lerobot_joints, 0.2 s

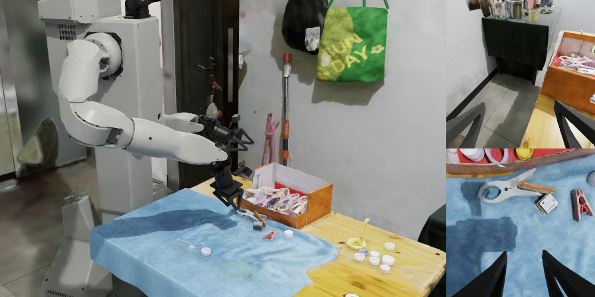R joints -68 -58 98 104 -59 -48 10, 536 -193 96, 19 26 -95, 85 -53 2, 44. L joints -31 3 2 -127 3 25 0, 450 248 155, 95 2 -32, 1 -100 -1, 89. Camera 1060 -1711 889, -32 88 -34, 94 35 0
{"right_j1.pos": -68.4, "right_j2.pos": -58.4, "right_j3.pos": 97.9, "right_j4.pos": 103.8, "right_j5.pos": -59.1, "right_j6.pos": -48.4, "right_j7.pos": 10.4, "right_grip.pos": 49, "left_j1.pos": -30.6, "left_j2.pos": 3.1, "left_j3.pos": 2.3, "left_j4.pos": -126.9, "left_j5.pos": 3.1, "left_j6.pos": 25.4, "left_j7.pos": -0.5, "left_grip.pos": 99}

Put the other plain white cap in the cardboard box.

{"right_j1.pos": -68.7, "right_j2.pos": -62.3, "right_j3.pos": 99.8, "right_j4.pos": 103.7, "right_j5.pos": -55.2, "right_j6.pos": -45.7, "right_j7.pos": 15.7, "right_grip.pos": 50, "left_j1.pos": -30.6, "left_j2.pos": 3.0, "left_j3.pos": 2.0, "left_j4.pos": -127.0, "left_j5.pos": 2.9, "left_j6.pos": 25.5, "left_j7.pos": -0.6, "left_grip.pos": 99}
